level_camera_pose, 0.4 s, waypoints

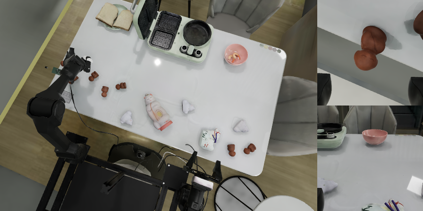R 205 761 -68, 35 11 93, 94 -4 -34, 84. L -481 841 407, -59 74 33, -15 31 -94, 61. Camera 944, 0 98 21, 100 0 0
R551690233535511593594496466084 L380710352441574533485531406061

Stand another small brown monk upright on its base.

L385713351461586532547549426062
